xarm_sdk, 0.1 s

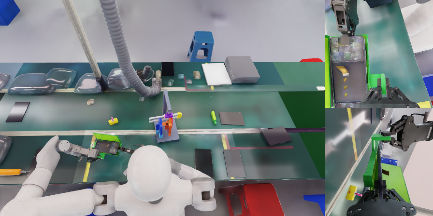R 304 245 163, 33 92 -20, -10 24 97, 7. L 253 355 153, 0 -55 -84, -97 20 -14, 8. Camera -97 -16 1244, 55 -3 -84, -4 -100 2
right.set_servo_cartesian([304.0, 245.4, 163.3, 101.5, 9.8, 162.6])
right.set_gripper_position(89)
left.set_servo_cartesian([253.3, 355.2, 152.8, -170.8, -32.1, -106.5])
left.set_gripper_position(96)

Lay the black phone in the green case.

right.set_servo_cartesian([305.5, 245.0, 153.2, 98.9, 9.3, 162.6])
right.set_gripper_position(0)
left.set_servo_cartesian([252.8, 355.1, 152.7, -170.8, -32.2, -106.5])
left.set_gripper_position(0)
